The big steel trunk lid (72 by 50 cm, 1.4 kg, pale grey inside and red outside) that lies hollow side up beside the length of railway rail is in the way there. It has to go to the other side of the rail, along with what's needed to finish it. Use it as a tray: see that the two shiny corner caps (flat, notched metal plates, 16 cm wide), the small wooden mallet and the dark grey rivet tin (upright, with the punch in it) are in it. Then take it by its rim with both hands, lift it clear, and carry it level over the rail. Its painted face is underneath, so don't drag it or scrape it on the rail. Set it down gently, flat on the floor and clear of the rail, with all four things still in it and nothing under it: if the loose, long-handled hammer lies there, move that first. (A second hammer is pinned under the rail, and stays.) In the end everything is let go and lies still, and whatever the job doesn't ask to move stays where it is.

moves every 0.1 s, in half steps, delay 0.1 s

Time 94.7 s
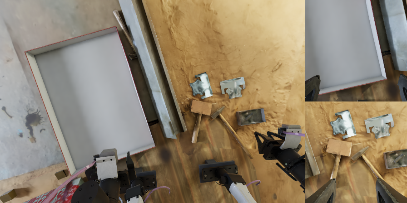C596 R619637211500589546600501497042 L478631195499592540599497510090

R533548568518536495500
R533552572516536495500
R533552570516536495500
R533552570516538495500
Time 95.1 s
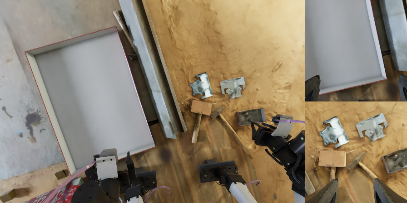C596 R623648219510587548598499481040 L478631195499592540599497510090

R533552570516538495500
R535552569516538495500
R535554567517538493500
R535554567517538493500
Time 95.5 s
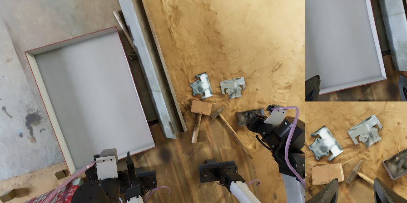C596 R628659227519586548594498465040 L478631195499592540599497510090

R534552564517538491500
R536554565517538491500
R536556565515540491500
R536554561515538491500
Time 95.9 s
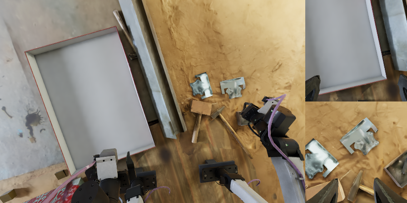C596 R632670235530583546586497450040 L478631195499592540599497510090

R536554561515538491500
R536548565517538491500
R535542567517538489500
R535540573517538489500
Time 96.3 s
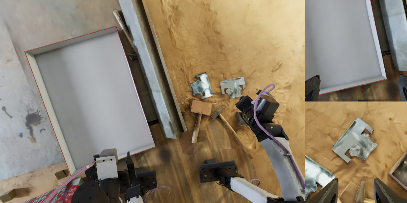C596 R637683241539582541577495436040 L478631195499592540599497510090

R535538573519540487500
R535540567517538487500
R536546563515540487500
R536548561513540487500
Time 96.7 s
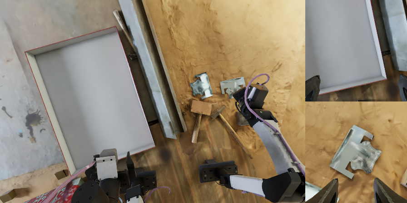C596 R641693250549579536564495424040 L478631195499592540599497510090

R536548559511538487500
R534550555509538487500
R535554549507540486500
R533556542505538488500
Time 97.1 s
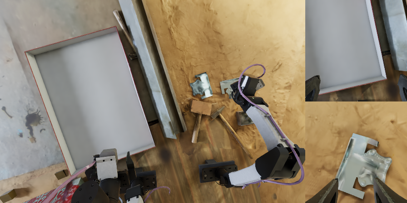C596 R646702259558576530550496414040 L478631195499592540599497510090

R532562534501538488500
R530560524499536488500
R529554520497532488500
R526546508495528488500
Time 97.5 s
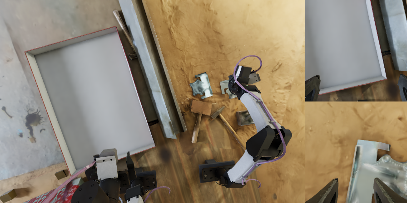C596 R650712268564573523535499406040 L478631195499592540599497510090

R520528495495520490500
R517524491495516490500
R517522489493514491500
R516524497495512492500
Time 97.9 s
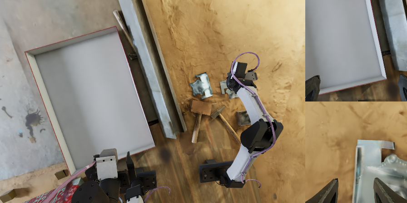C596 R652717270567572518527498404040 L478631195499592540599497510090

R515526493493512491500
R513526489493510491500
R513524491493510491500
R513522491493510491500
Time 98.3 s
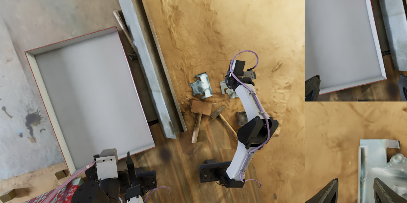C596 R652720272568572515524498403040 L478631195499592540599497510090

R513522493495508492500
R511516487493506491500
R511512485493506491500
R511508487493504491500
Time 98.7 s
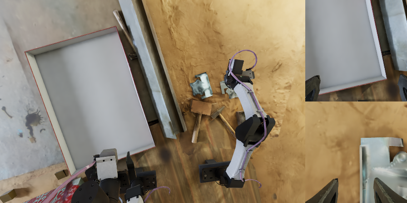C596 R652723272568572514522498402040 L478631195499592540599497510090

R511506489495504492500
R511506487495504492500
R509506487495504492500
R507508488494504494500
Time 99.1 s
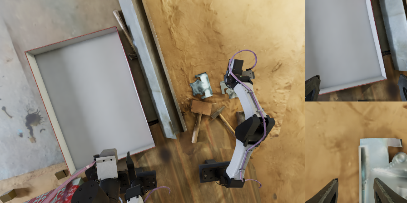C596 R653723272569571513521498402040 L478631195499592540599497510090

R505506492494502496500
R504502496
R502496498
R500496502
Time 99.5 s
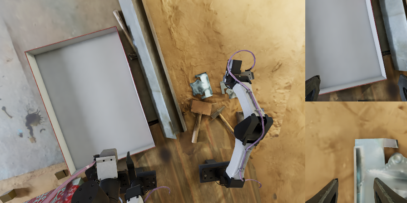C596 R654724271571570510520494402040 L478631195499592540599497510090

R500496504
R500496504
hold
hold
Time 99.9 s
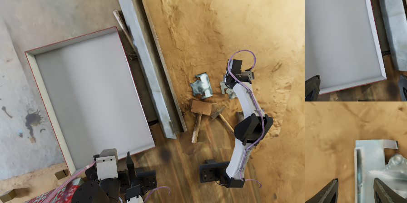C596 R654724271571570511520495402040 L478631195499592540599497510090

hold
R500518498504500500500
R500532496506498502500
R500540494
R498540494
R500532504
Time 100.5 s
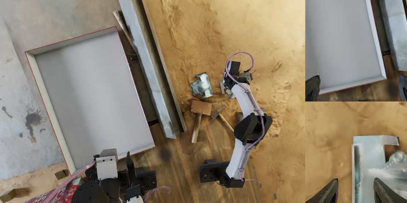C596 R654727270571569511520496402040 L478631195499592540599497510090

R500538500
R498542494
R498538494
R500528498
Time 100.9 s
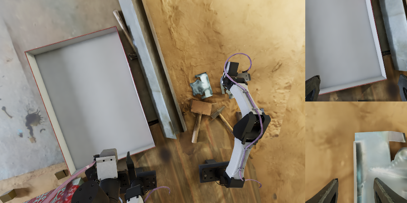C596 R654730270571569512520497402040 L478631195499592540599497510090

R500526500
R500526500
R500524500
R500518502
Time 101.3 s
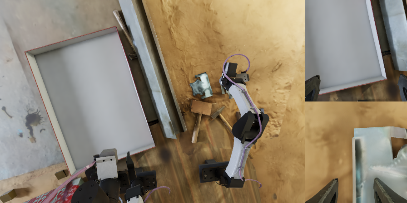C596 R654733270571569512520497402040 L478631195499592540599497510090

R500512504
R500512502
R500512500
R500512500
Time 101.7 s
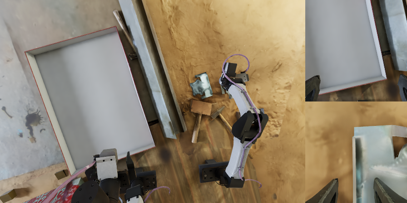C596 R654733270571569512520497402040 L478631195499592540599497510090

R500512500
R498512498
R500510498
R498510498
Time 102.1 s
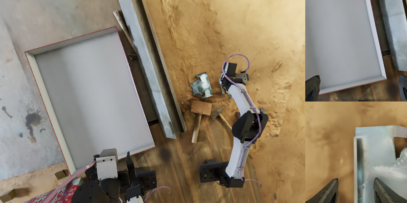C596 R654733270571569513520497402040 L478631195499592540599497510090

R498510498
R498510498
R498510498
R498510498
R498506498
R498504498
R498504498500500502460
R498504498500500502460
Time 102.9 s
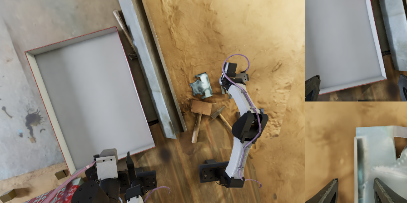C596 R654733270571569513521497402028 L478631195499592540599497510090

R498504498500500502483
R496502496
R496502496
R496502494
R496476496
R494450496
R476414494498492500496
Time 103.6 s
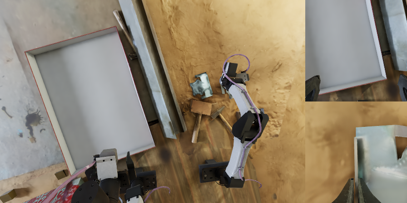C596 R654734271571569514521498402004 L478631195499592540599497510090

R458376497500484500496
R440364504502476498496
R450368529510478495496
R441374544517474493496
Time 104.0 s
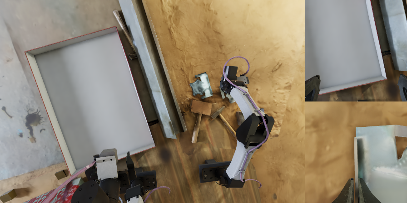C596 R649729264567574512526492404004 L478631195499592540599497510090

R439388540517472491496
R430396525513468491496
R420394527515464491496
R417388534519464493496
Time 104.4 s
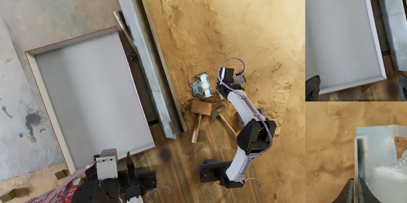C596 R639724265563574521540492409004 L478631195499592540599497510090

R415388538521464493496
R415390538521464493496
R420396532521464493496
R418400528518464495496
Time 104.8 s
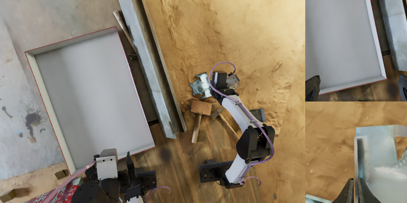C596 R625719265557575533557493418004 L478631195499592540599497510090

R414398528518462495496
R418398528520464495496
R414398528520464495496
R410398526520464497496
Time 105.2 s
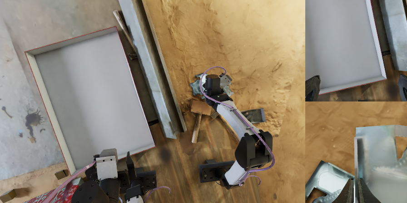C596 R612715264549576543571494430004 L478631195499592540599497510090

R416400524520466497496
R412400520520464497496
R415400518520464499496
R419402518520466499496
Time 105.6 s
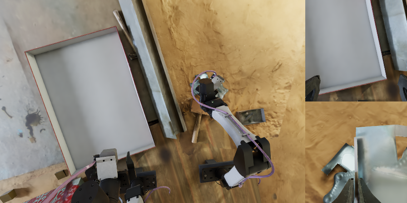C596 R599712264539576552583495445004 L478631195499592540599497510090

R440408522520476499496
R448410522520480499496
R454414521520482499496
R455416517520484499496
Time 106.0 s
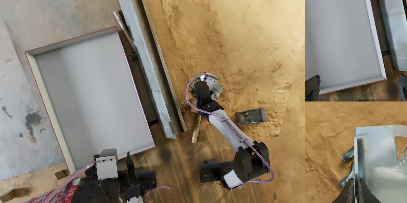C596 R590709263531576557590496456004 L478631195499592540599497510090

R457414519520484499496
R460412521522488500496
R466414522522490500496
R470414522520492499496
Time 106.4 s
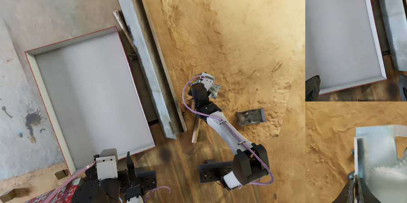C596 R584708263526577559593496463004 L478631195499592540599497510090

R471416520520492501496
R471416520520492501496
R475414520520492501496
R479416521520494499496
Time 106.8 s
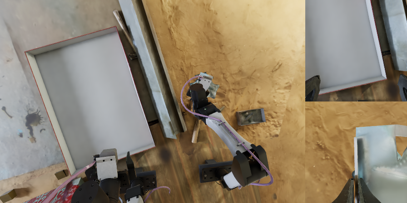C596 R582708262524577560594497467004 L478631195499592540599497510090

R485418521520496499496
R487420521520498499496
R488422521522500500496
R488422521522500502496
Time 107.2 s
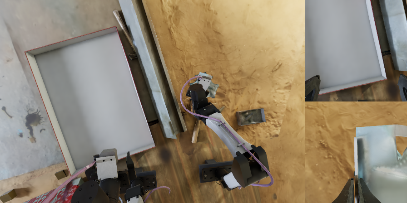C596 R581707262523577560595496469004 L478631195499592540599497510090

R490426521520500501496
R497442520516502499496
R503466512510502499496
R504492504
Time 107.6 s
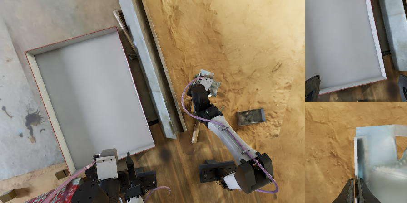C596 R579698265521572567595500470004 L478631195499592540599497510090

hold
hold
hold
R500504498
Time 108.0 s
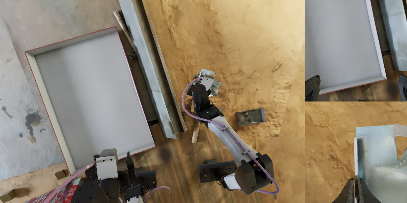C596 R579697265522571567595500469004 L478631195499592540599497510090

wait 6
R478498492498492500496
R457492485498482500496
R431486477498472500496
R416476474500464502496
R409466476502462504496
R409460480504460504496
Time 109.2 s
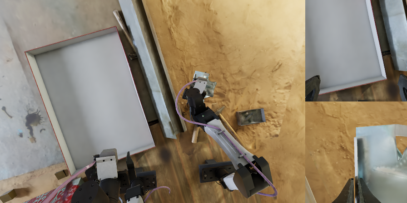C596 R570697261515572568598498481004 L478631195499592540599497510090

R409462480502460504496
R409466478502460504496
R409470476500460504496
R409468476500460504496
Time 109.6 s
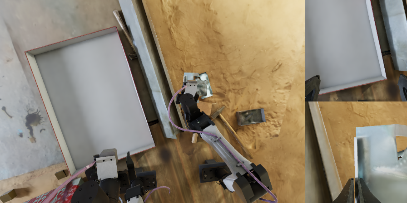C596 R556693258501571570600498500004 L478631195499592540599497510090

R407466476500460506496
R405462477502458506496
R401460479502458506496
R397458481502458506496
